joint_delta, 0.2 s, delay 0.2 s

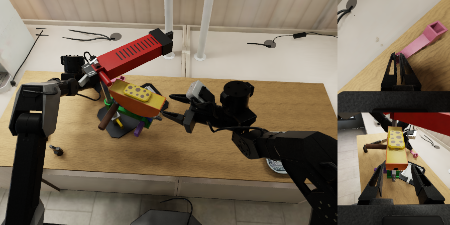R joints 30 122 -60 -44 40 -13, 383 18 262, 33 92 -19, 94 -33 4, 49. L joints 2 161 -114 -3 -19 38, 632 306 62, 72 -27 -64, -56 -76 -32, 6. Camera 40 -6 774, 53 4 -85, 7 -100 0

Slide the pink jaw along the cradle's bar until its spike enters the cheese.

R531487509491465461491 L520434491621494497494
